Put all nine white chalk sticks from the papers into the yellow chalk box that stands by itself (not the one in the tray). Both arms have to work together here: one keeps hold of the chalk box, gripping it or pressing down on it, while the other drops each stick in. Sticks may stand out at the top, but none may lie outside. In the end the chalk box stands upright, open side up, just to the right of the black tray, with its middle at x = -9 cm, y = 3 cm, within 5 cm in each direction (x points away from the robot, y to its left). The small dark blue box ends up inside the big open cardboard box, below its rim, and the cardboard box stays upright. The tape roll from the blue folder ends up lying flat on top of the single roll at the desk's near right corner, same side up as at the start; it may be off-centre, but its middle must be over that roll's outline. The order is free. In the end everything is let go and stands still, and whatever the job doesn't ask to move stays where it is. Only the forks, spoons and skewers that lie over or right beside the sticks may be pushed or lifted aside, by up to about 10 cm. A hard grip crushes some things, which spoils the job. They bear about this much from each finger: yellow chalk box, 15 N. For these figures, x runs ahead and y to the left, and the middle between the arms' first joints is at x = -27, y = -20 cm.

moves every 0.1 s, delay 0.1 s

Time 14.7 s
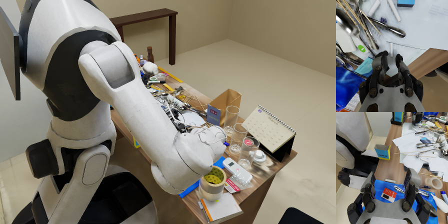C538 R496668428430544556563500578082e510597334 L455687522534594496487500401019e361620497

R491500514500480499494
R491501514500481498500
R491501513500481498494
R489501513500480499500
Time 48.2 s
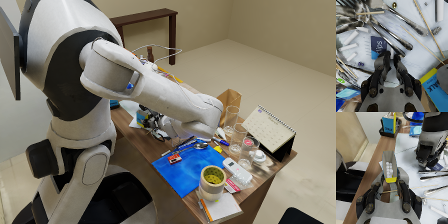C538 R468682470432538563568500573027e526601378 L483694500534594500500500400007e389614521

L491465489499508498494
L493460483499514495494
L493461480499517494494
L489462476499518495494
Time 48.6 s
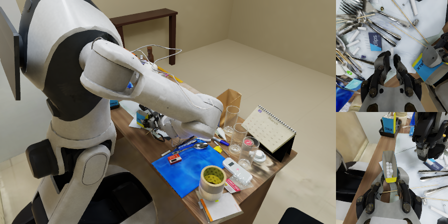C538 R468682470432538563568500573027e526601378 L479681494537593493486499401007e383609525

L488462473498518495494
L487470473498519495494e486491505
L487479475499518495494e487493502
L490490485499510497494
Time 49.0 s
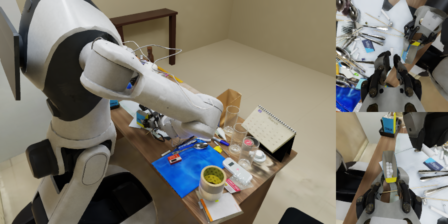C538 R468682470432538563568500573027e526601378 L474668484540589481460498408007e378605529

L491497486499508497494
L489501484499509497494
L488502483499510498494
L490502487500508499494
